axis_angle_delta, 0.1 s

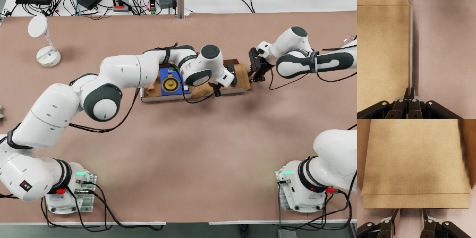R 526 -375 10, -4 31 -95, 100 8 -2, 40. L 428 -180 37, 1 -22 -98, -100 -8 1, 4. Camera -91 14 1037, 34 1 -94, 0 -100 -1

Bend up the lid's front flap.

right position: 0.5 0.7 0.3; rotation: -0.76 -0.65 -0.01 1.5; gripper: 4.0
left position: 0.1 -0.2 -0.1; rotation: 0.93 -0.10 0.35 1.2; gripper: 0.0
